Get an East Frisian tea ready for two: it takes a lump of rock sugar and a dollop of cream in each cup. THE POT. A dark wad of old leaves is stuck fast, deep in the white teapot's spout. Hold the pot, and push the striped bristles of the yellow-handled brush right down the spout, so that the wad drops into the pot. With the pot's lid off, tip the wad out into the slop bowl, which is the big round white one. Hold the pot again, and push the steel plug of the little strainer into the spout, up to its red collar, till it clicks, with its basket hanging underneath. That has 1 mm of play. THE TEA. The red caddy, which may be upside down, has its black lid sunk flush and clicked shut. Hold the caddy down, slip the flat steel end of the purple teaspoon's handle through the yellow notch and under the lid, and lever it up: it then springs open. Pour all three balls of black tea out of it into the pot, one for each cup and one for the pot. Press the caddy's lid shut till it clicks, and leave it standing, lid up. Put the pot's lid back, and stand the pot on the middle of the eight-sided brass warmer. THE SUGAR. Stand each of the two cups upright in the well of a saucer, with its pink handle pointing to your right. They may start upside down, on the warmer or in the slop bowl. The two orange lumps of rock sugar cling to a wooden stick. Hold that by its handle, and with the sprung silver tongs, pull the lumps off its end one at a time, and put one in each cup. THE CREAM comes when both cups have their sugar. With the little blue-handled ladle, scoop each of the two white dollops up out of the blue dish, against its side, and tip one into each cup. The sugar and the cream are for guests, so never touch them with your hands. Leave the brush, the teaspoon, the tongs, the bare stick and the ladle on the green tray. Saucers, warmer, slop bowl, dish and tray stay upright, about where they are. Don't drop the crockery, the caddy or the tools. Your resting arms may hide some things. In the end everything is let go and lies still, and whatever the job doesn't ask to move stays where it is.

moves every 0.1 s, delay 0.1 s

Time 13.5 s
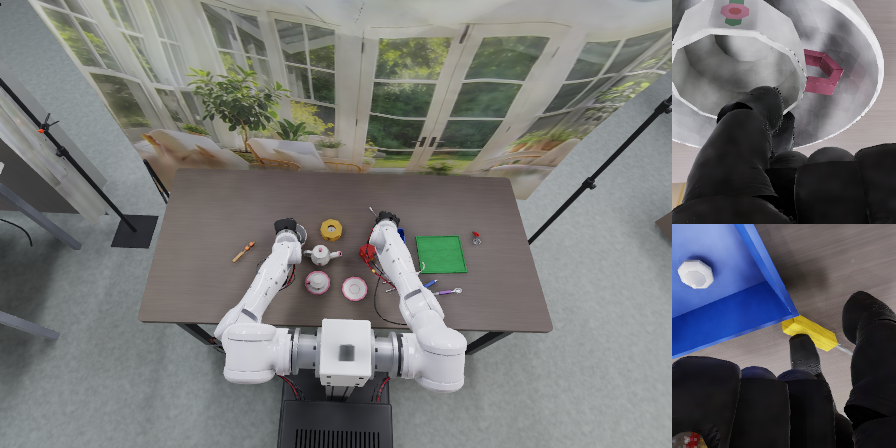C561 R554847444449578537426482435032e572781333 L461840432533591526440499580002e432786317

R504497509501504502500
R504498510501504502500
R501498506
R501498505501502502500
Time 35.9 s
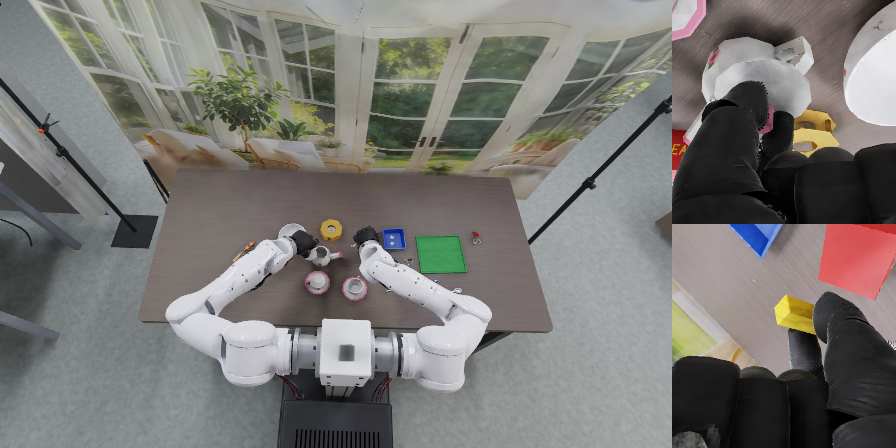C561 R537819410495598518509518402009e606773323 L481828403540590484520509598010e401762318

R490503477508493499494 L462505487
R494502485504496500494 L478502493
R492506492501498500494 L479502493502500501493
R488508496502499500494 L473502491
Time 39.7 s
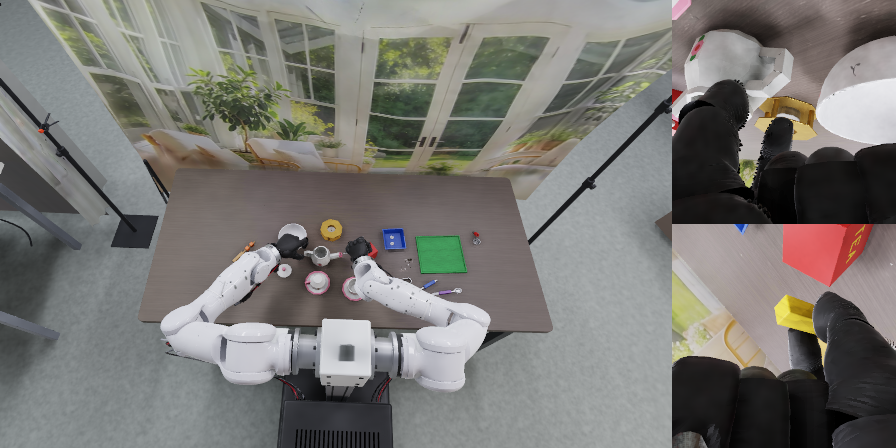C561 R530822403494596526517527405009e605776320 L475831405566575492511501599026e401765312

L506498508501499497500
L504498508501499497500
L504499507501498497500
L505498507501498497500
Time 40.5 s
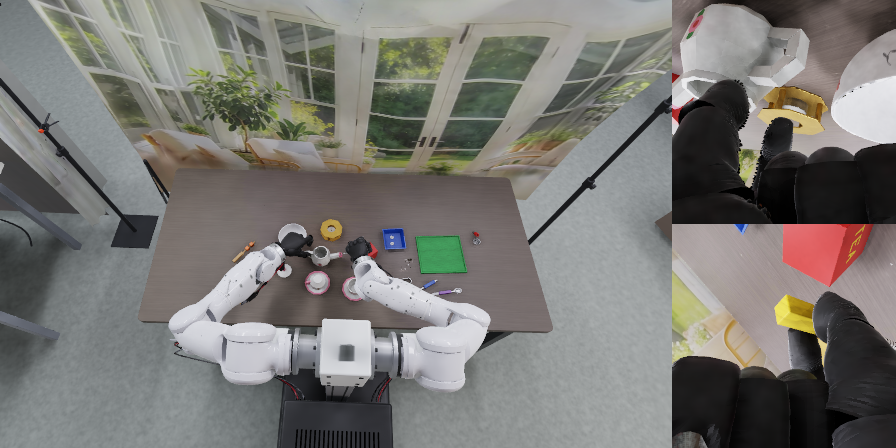C561 R530822403494596526517527405009e605776320 L480832408570571494509501600026e404768314

L499497503
L499497503
L499497503
L499497503
L499497503
L499498502
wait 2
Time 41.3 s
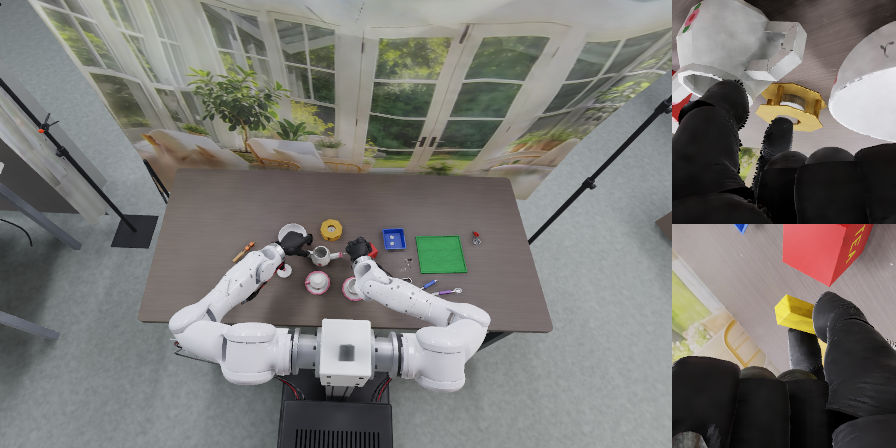C561 R530822403494596526517527405009e605776320 L479832409570571494508500600026e405768314

hold
L500506500
L500511499500501500500
L502513497
L501511497499502500500
L501507498
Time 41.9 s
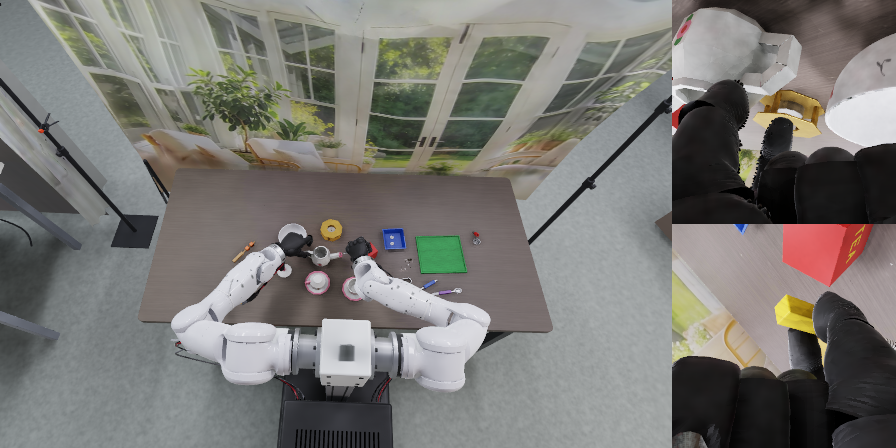C561 R530822403494596526517527405009e605776320 L480835409570571493510500600026e406770314

L500507500
L501507499
L501509498
L501509498
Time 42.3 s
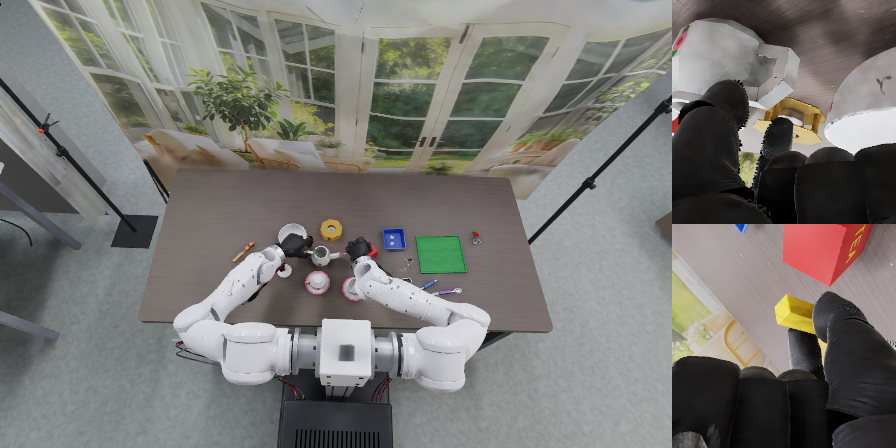C561 R530822403494596526517527405009e605776320 L479837409570571493510500600026e407770315

L501506498500500500473
L501503498500500500473
L501503498499500500495
L501503498499500500495
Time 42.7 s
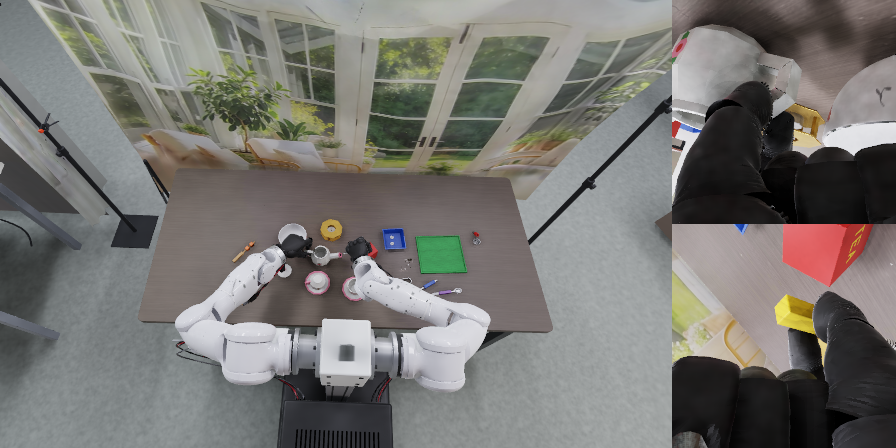C561 R530822403494596526517527405009e605776320 L480838409571571494510499600008e407771315

L500503498499500500495
L500503498
L500503498
L500503498
L500503498
L500502498
L500502498
L500502498
L500502498
L500502498
L500502498
R499499498500501500494 L500502498
R498499495500502499494 L500502498
R496499493500503499494 L500502498
R495499492500503499494 L500502498
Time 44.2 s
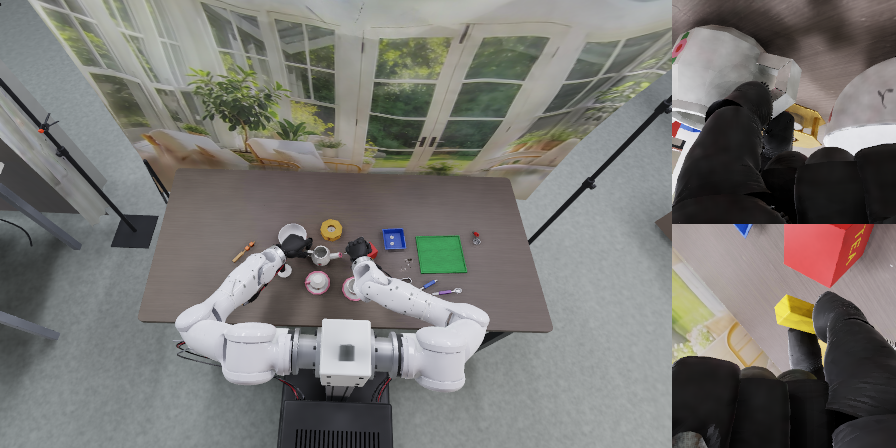C561 R530822402496596527515527405009e604777320 L480838409571570493509500600008e408771315

R494501495 L500502498
R493504498 L500502499
R496504500 L500502499
R496504500 L500502499
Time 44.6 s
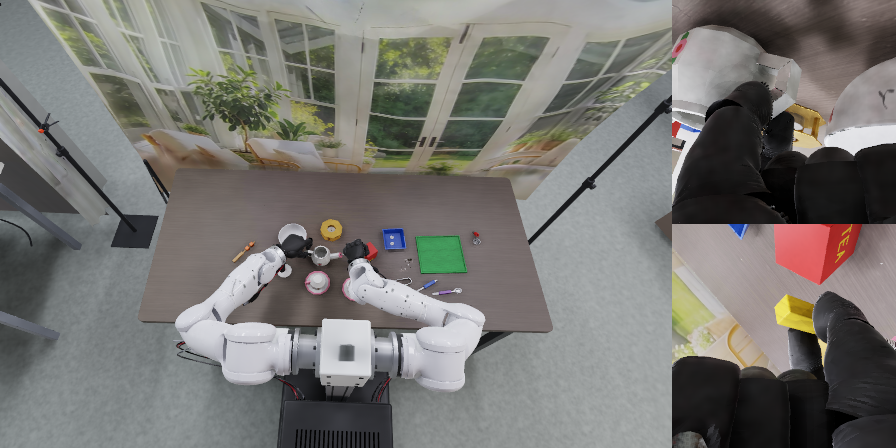C561 R527823401497596527513527405009e601778321 L480838409571570493510500600008e408771315

R495504501 L500502499
R495504500 L500502499
R495504500 L500502499
R494505500 L500502499
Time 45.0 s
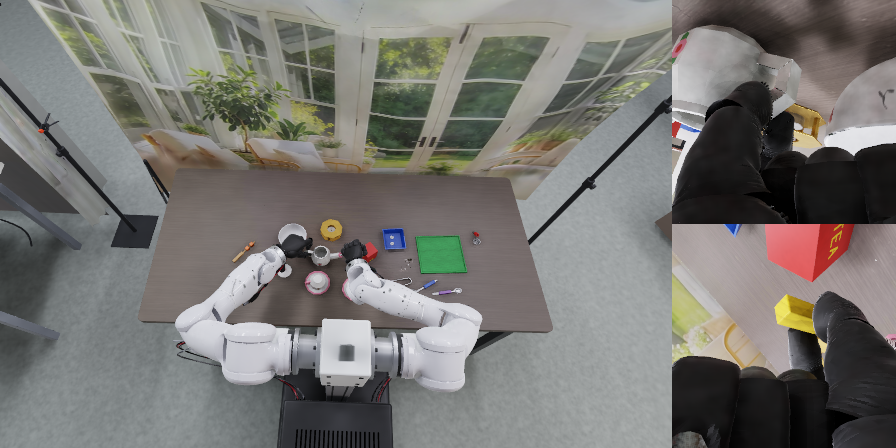C561 R525824401497596527513527405009e600779321 L480838409571570493510500600008e408771315

R495504500 L500502499
R495504500 L500502499
R495505501 L500502499
R495504501 L500502499
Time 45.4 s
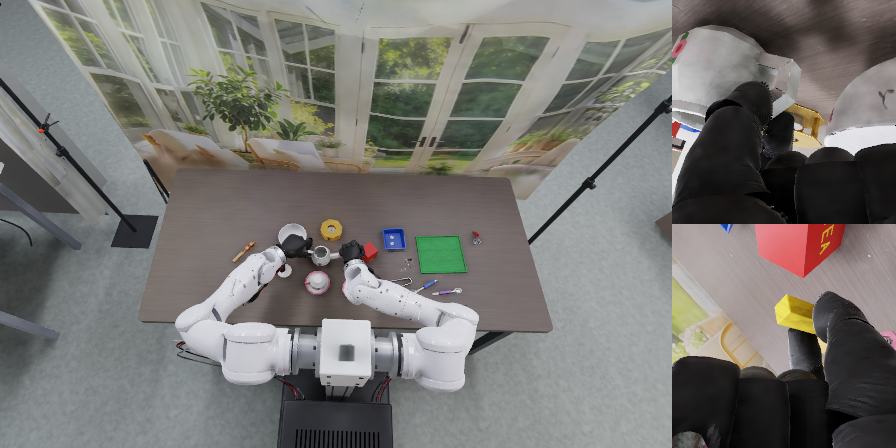C561 R524826401497596527513527405009e598780321 L480838409571570493510500600008e408771315

R495504500 L500502499
R494504500 L500502499
R495504500 L500502499
R495504500 L500502499
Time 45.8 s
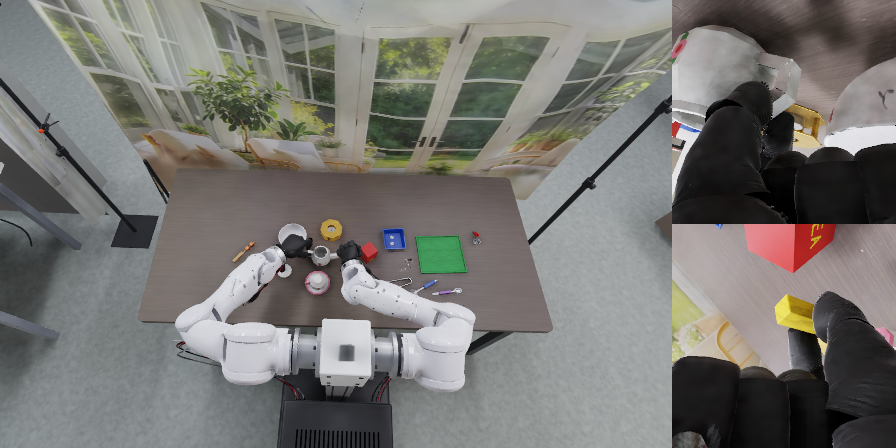C561 R521827402497596527513527405009e596781322 L480838409571570493510500600008e408771315

R495505500 L500502499
R495504500 L500502499
R495504500 L500502499
R494504501 L500502499
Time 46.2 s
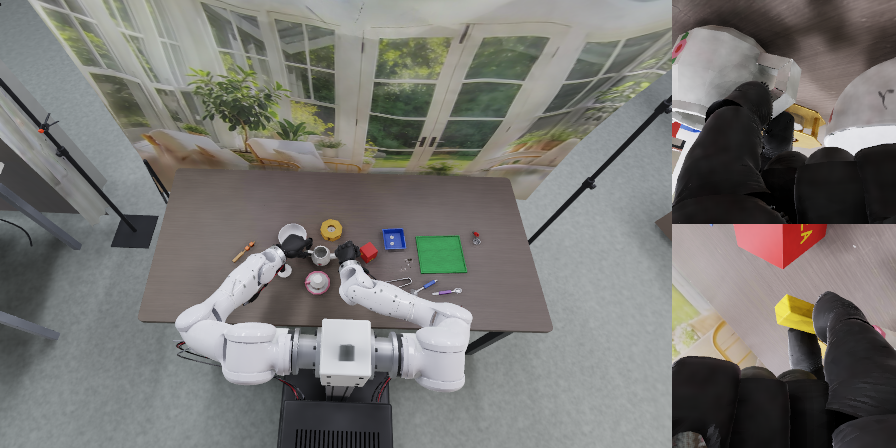C561 R520829402497596527513527405009e594782322 L480838409571570493510500600008e408771315

R494505500 L500502499
R495505500 L500502499
R495505500 L500502499
R495503500 L500502499
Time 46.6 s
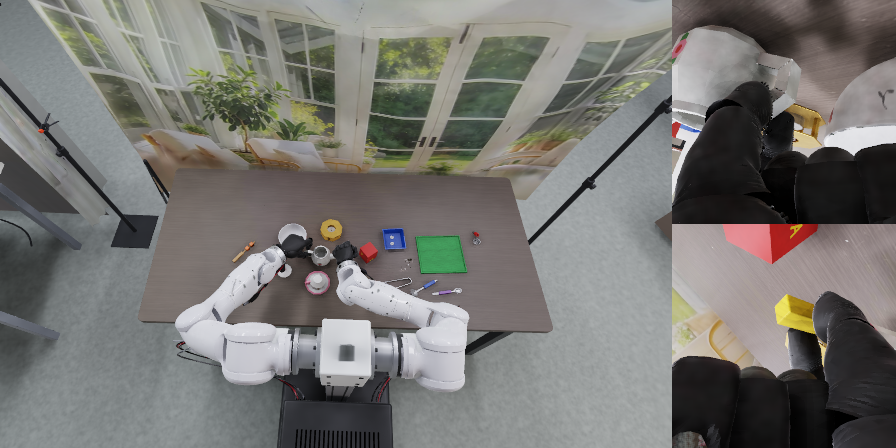C561 R518830402497596527513527405009e592783322 L480838409571570493510500600008e408771315

R495504500 L500502499
R495505500 L500502499
R495504500 L500502499
R497502500 L500502499
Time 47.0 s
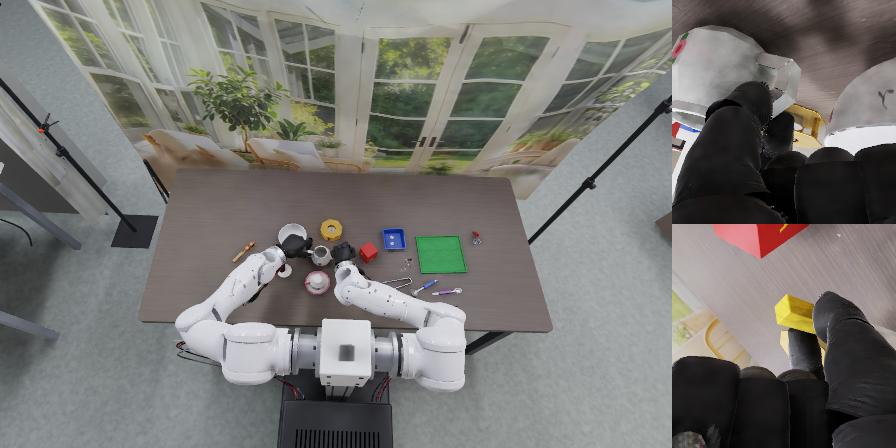C561 R516832403497596527513527405009e590783323 L480838409571570493509500600008e408771315

L500502499
L500502499
L500502499
L500502499
L500502499
L500502499
L500502499
R509493499 L500502499
R518486497 L500502499
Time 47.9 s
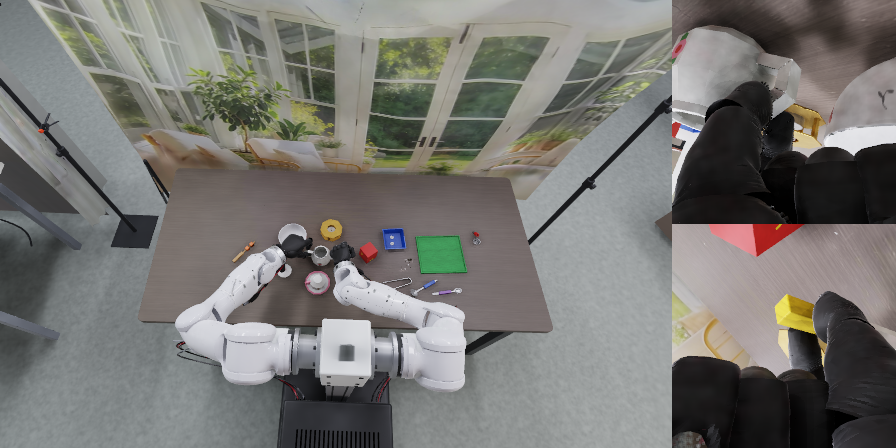C561 R516831402496596527513527405009e591783322 L480838409571570493510500600008e408771315

R524483498 L500502499
R525483498 L500502499
R524483498 L500502499
R524483498 L499502499
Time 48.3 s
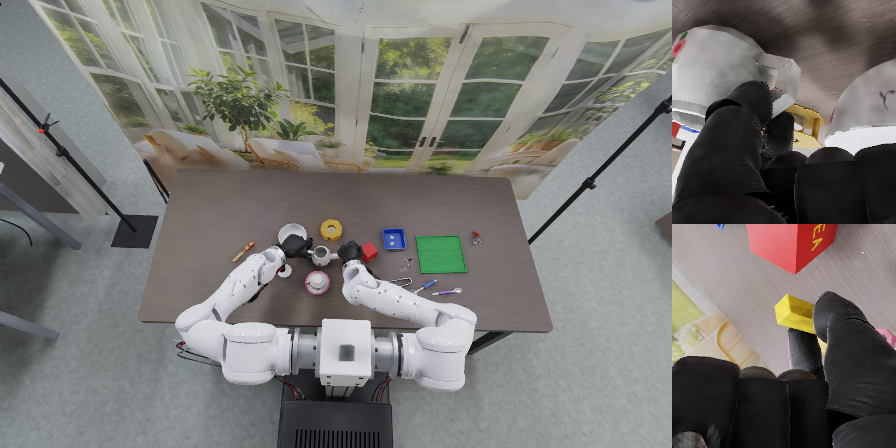C561 R524826401496596527513527405009e598780321 L480838409571570493510500600008e407771315

R529488500500504503495 L502487499
R535493502500508505495 L504472499
R526497502501506503495 L505472502
R526500503501508504495 L501474506504501502495
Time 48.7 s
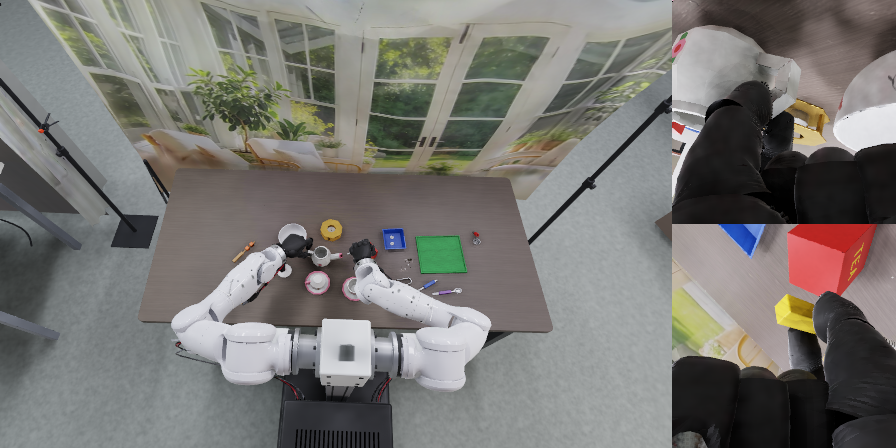C561 R534822401494596527507527404009e606777317 L480834408570571492510502600008e405769314

R532503503501511507495 L497474507504501505495
R533504504500511506495 L496473509504501504495
R533504503500511506495 L493475511505501508495
R536503504501512507495 L487477512506502512495
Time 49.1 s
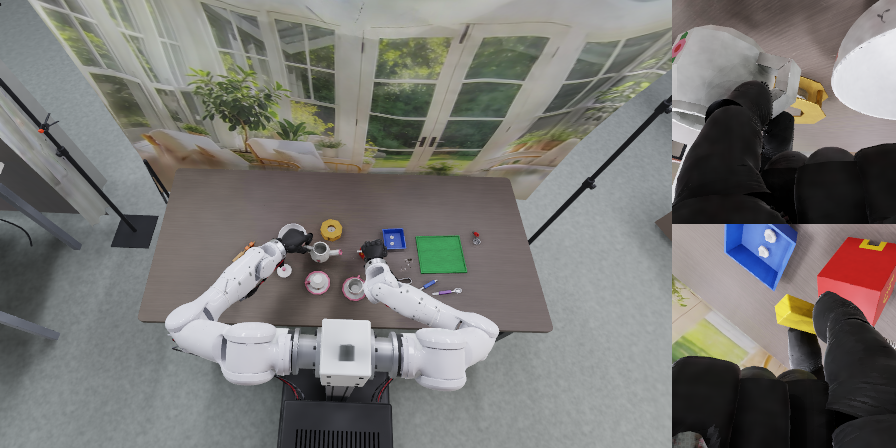C561 R545823402489595529491528404009e610776312 L479827409564576493511500599008e402765314

R533503503501510505495 L489477512506502510495
R533503504501511506495 L489479512506502511495
R537503504501512507495 L488480511506503513495
R534503504500511505495 L489480511506502511495
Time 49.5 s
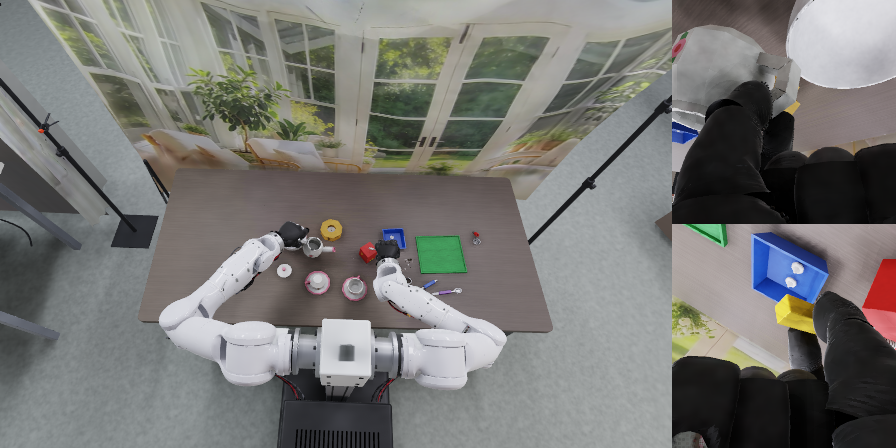C561 R557824403484593532474527407009e613776307 L473821413549587497514496599008e400761316

R534503503500511506495e502504482 L490481511506502511495
R536503504501512507495e500506479 L489482511506503512495
R533505502500511506495 L491482511506503510495
R532504503501511506495 L492484510506502511495
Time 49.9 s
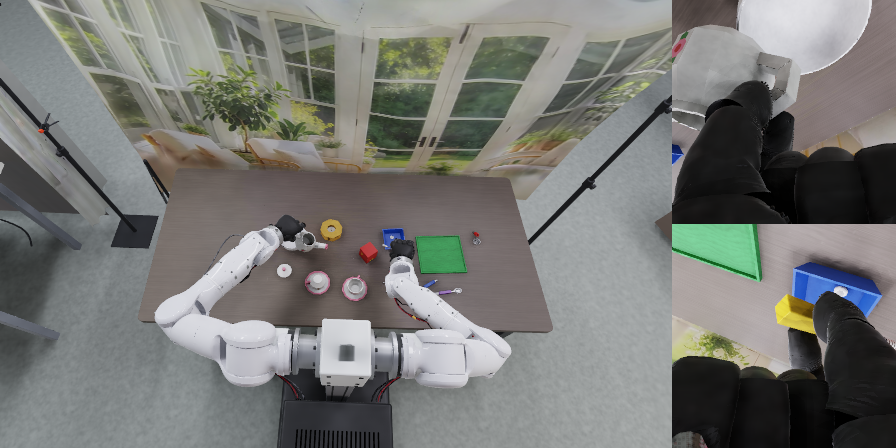C561 R570826404480592535458524413009e615776300 L468816416533594501519492598008e398757318

R537503504501512507495 L492485509506503513495
R535503503501511506495e497506484 L494485508505503510495
R535502504501511506495e493508484 L493486508505503511495
R535504503500512508495 L492487509506503513495
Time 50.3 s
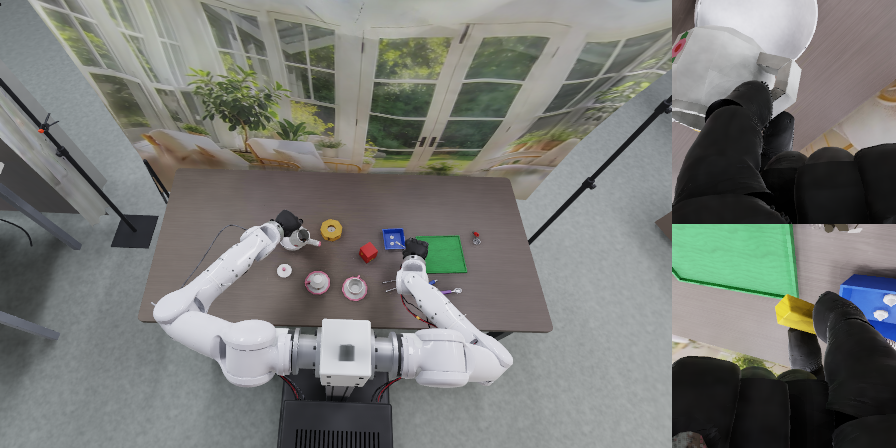C561 R582827405477589539443520420009e614777296 L464812419517598507523490597008e398755320

R533503503500511506495 L495487508505502511495
R533502503501511506495 L496488507505502511495
R535503503501512507495e490509491 L496487508506503512495
R533503503501511505495e489510492 L497488507505503510495
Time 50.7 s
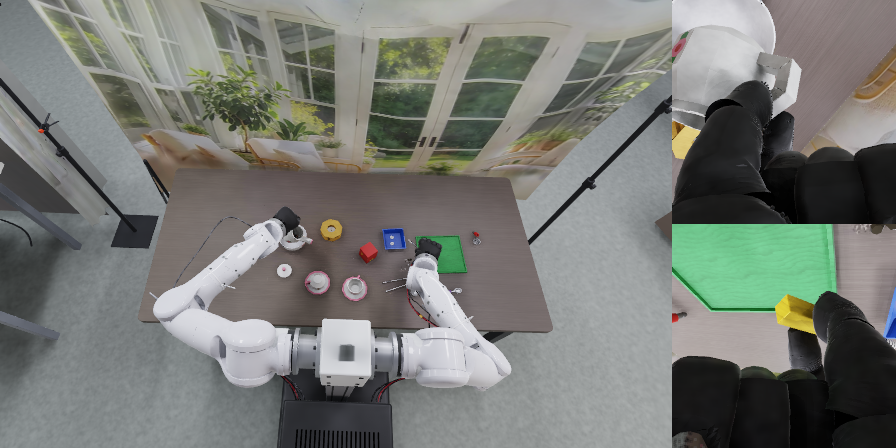C561 R595829406474586543430514430009e613779292 L460809422498599513528488595008e398753322

R532504503501511506495 L498488506505503510495
R535504503501512508495 L498488506506504513495
R533502503500511506495 L499488506505503511495
R533502503500511506495 L500489506505503510495
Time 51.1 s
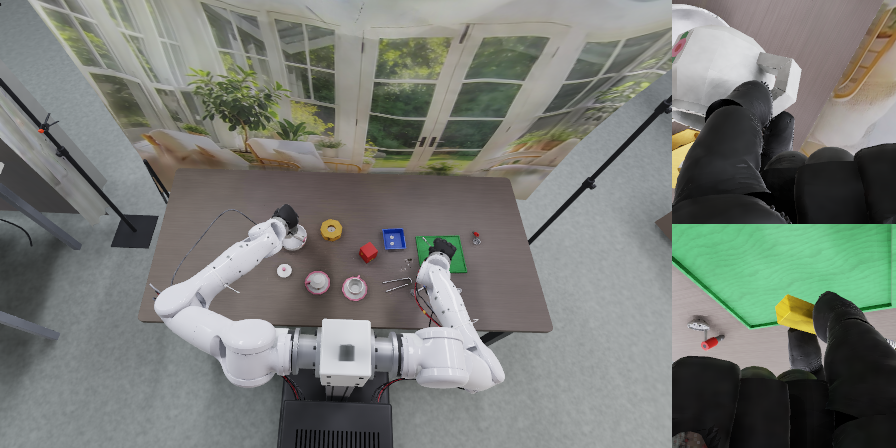C561 R608831407473583548419507442009e609782290 L457806424482596519533488594008e399752324

R536502505501512508495e489508503 L499488506506503513495
R533501504502511506495e488508503 L501490504505503511495
R532503503501512507495 L503490504505504511495
R534506504501513508495 L500491505505503513495
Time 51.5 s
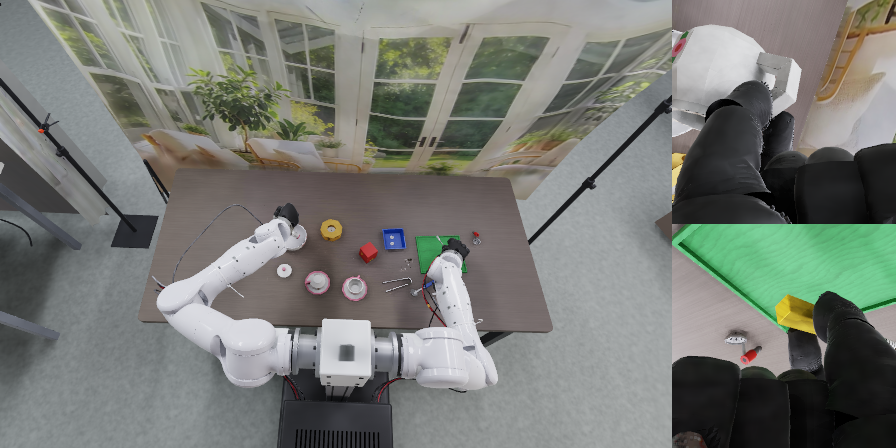C561 R620833408473581553410499455009e606784291 L456804426466590526538488592008e400752326

R530503504501511506495 L502492503504503510495
R523514503501510506495 L504493502505503511495
R520524503501512508495 L504493503506503514495e507506505
R515522501500510507495 L507495501504503510495
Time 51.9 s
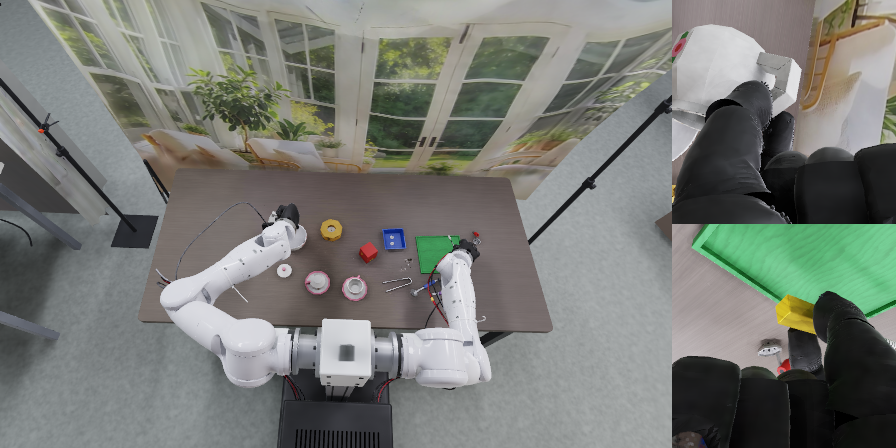C561 R630838409474577558405490470009e603786295 L455801427450580533543489590008e402753328

R509518502500506504495 L508497499504503511495
R506520502501504502495e485507509 L509497499506504516495
R503518501e487506506 L515500497506505517495
R501511500 L515501497506504517495
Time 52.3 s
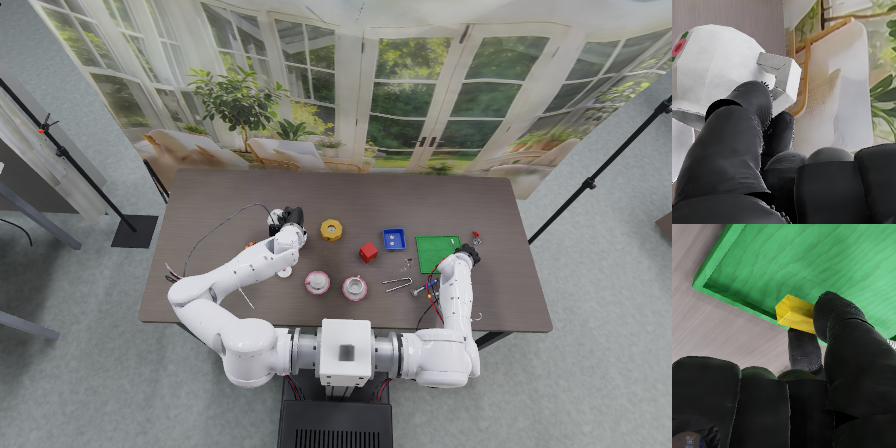C561 R633847409475576560404486478009e598788299 L457801426436566541548493587008e405755331

R502503501 L513504497506504518495
R502502501 L513506497506504518495
R502501501 L512508497506504518495
R501501500 L512508497506504517495
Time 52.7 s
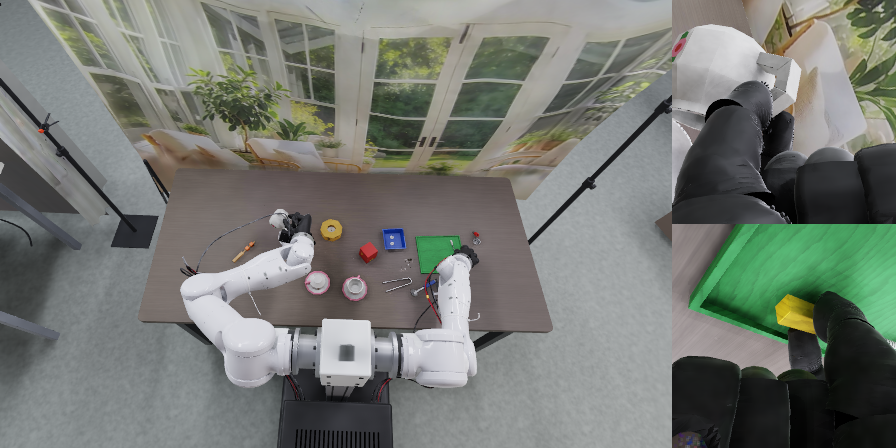C561 R633849410475576560404485478009e596789300 L462803425423540550554499584008e412759335

R501501500500500500516 L511509497506504518495
R501500500500500500516 L511510496506504518495
R501492500500500500509 L510510496506503518495
R501484500 L509509496506503518495
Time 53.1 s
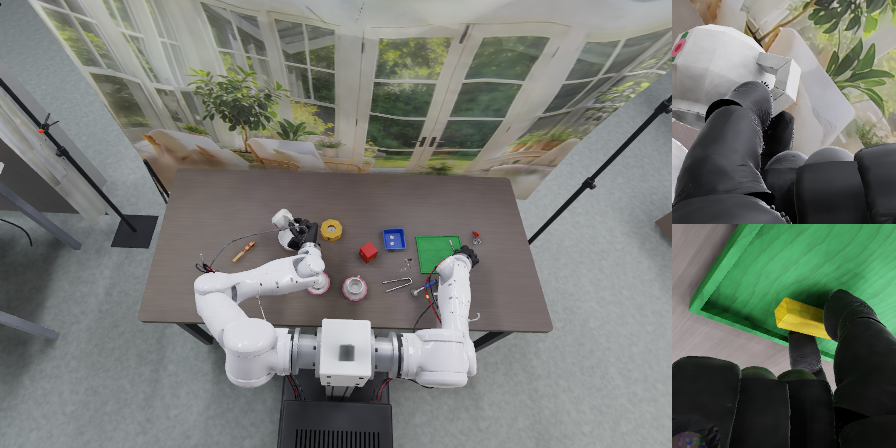C561 R633849409475576560404485478018e596789300 L466806423419517556557505582008e417763337

R508481505502502500512 L509508497506504518495
R513483509504504501512 L508508497506504519495
R521486517508507503506 L507507497505503518495
R528489523510509504500 L506507497505503517495
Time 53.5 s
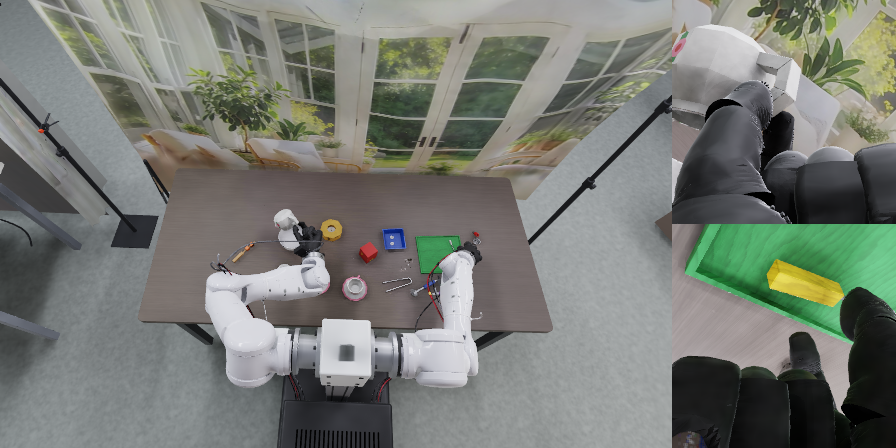C561 R636843412476573564403485481029e597788301 L469809422421490560559513580008e423766339

R520494517507506503500 L504504499504502511495e508508498
R518494515507506502500 L503503499503501509495e506508497
R518496515507506503500 L503502499503501509495
R517496514506506503500 L503502499503501509495
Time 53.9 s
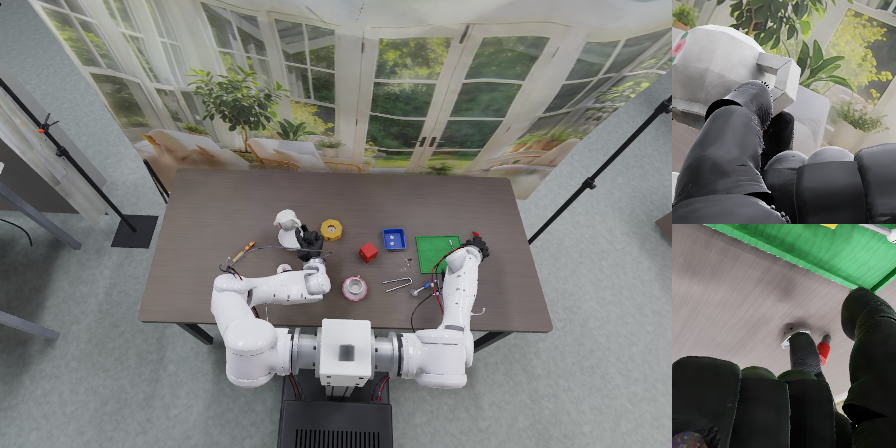C561 R644841419480564574402483488030e595788308 L471811421426473561558518579008e427769338

R515495512505505502500 L502502500502501508495
R508497507503502501500 L502500501501501504495
R507500506503502501500 L501500500502501504495
R507502506503502501500 L502499500503501506495
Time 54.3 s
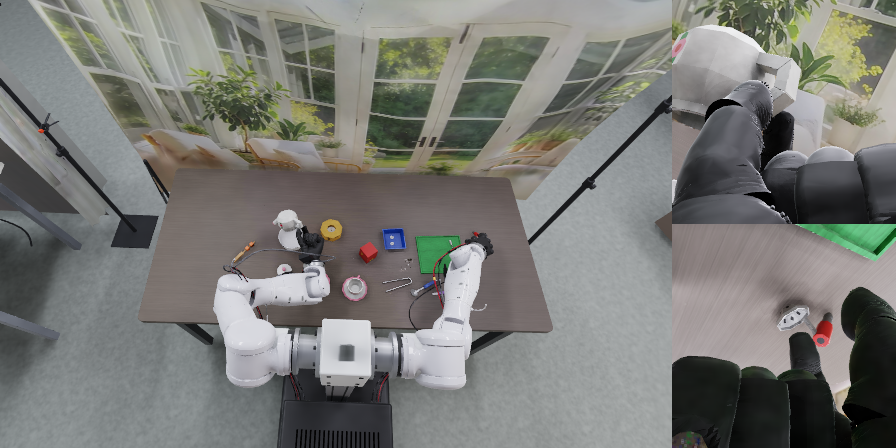C561 R649840423482559578402481492030e594786313 L471812420429464561558521579008e429770339

R507502506502502501500 L502501500502501506495
R507501505502502501500 L502500500501501505495
R507501505503503501500 L501500500501501505495e500505496
R506502505503503501500 L501500501502501505495e501505495
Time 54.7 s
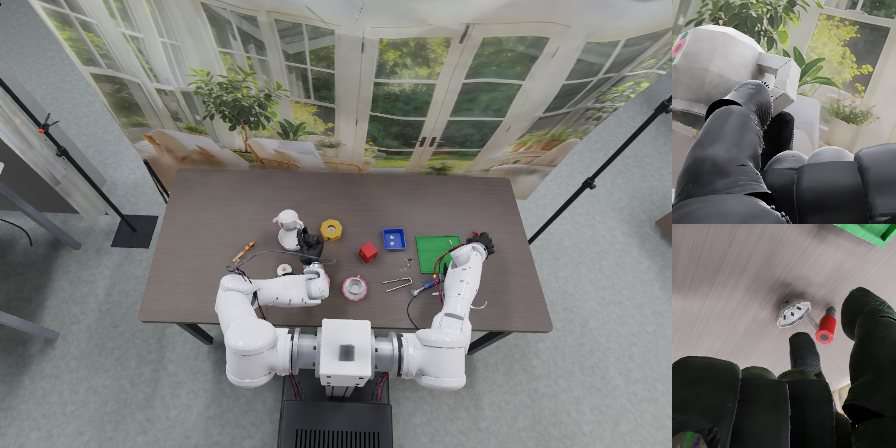C561 R651841425484556581402481494030e593785316 L472812420435456561557524578008e430771338

R505502505502502502500 L499501501501500504495
R504500503
R503498501 L501499501
R503498500 L501499501
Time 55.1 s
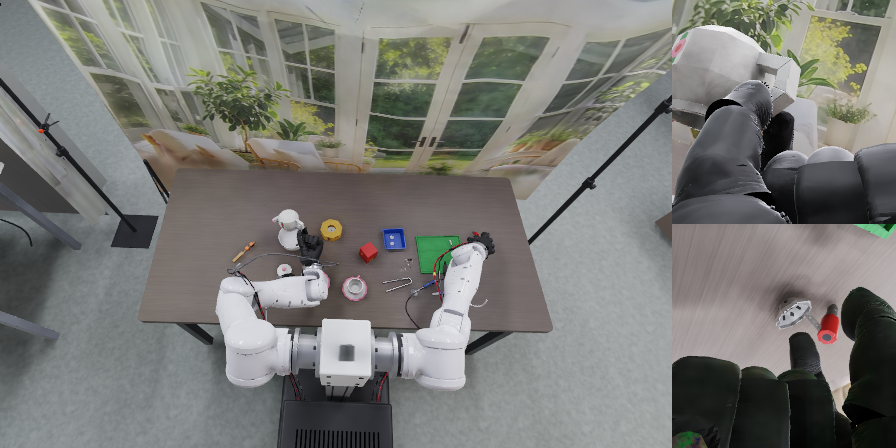C561 R652842426484555582402479496030e593784318 L472813420436453561556525579008e430772337

R503498500 L501499501
R502498500 L501499501
R502498500
R502498500
R503498500
R503498500
R502499500
R502499500
R502499500
R502498500
R502498500
R502499500
hold
hold
R501498500
R501498500
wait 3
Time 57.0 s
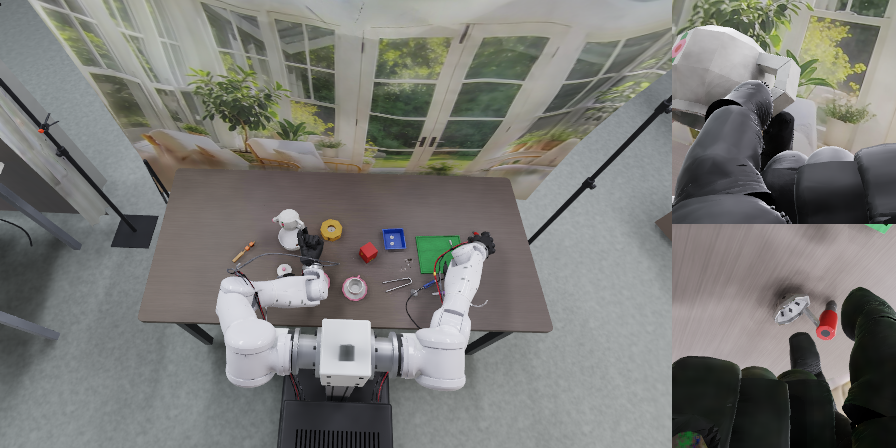C561 R652842426485555582402479496030e593784319 L472812420436453561556525579008e430772337

R501507502501500500500 L499498502498499493495
R502513505 L498497503495498485495
R500515504501499500500 L496494503494497482495
R498512504 L495492503494497482495
R498510502 L494490504494497481495
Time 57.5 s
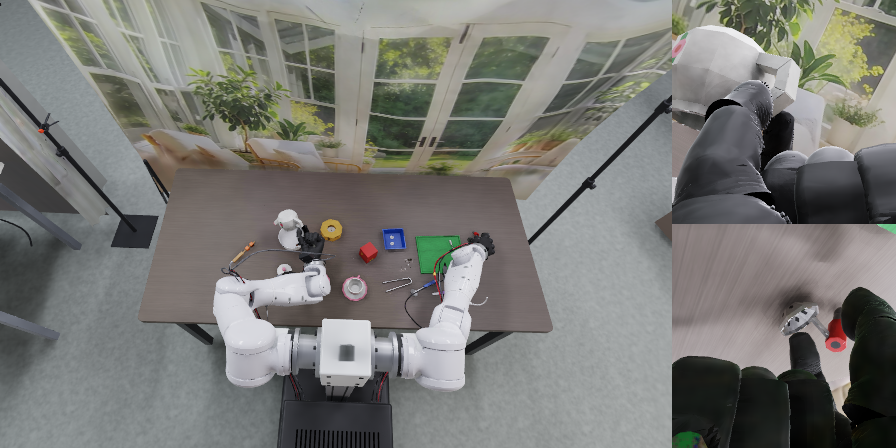C561 R654847427485553583402480495030e593782322 L471811421426474562559519579008e426770337

R497508503 L493489504494496481495
R497505500 L493489504495496482495
R497503496 L493489504495497482495
R498502490 L491490504494497482495
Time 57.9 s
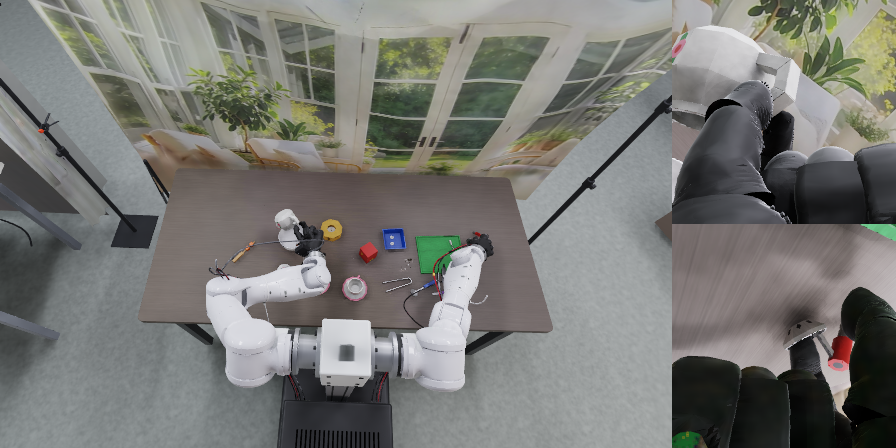C561 R653848427484553583402480494030e593782322 L469807422419500559559510580008e421768336

R499502486 L491490504494497482495
R499502483 L491489504495497481495
R498502483 L491489504495497481495
R498502483 L490489504494497482495
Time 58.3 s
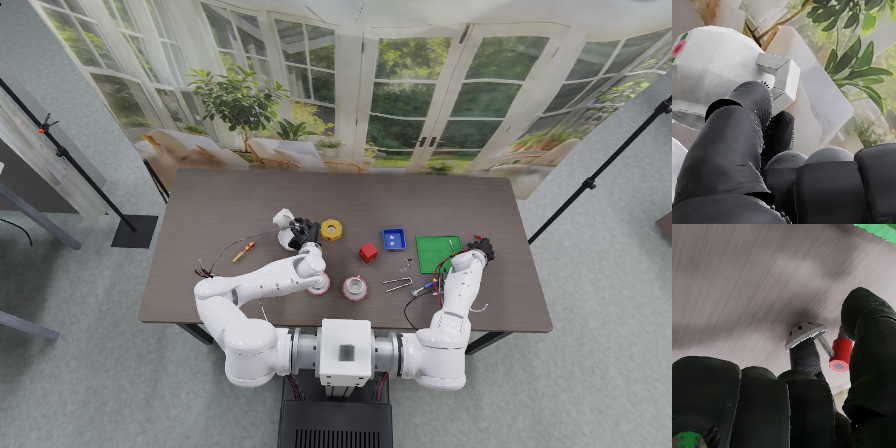C561 R654848421484553583402480494030e593786315 L465804424421527554557502582008e415764334

R498502483 L490490504494497482495
R499501483 L489489504495496482495
R499501483 L488490504494496482495
R499502483 L489492504494497482495
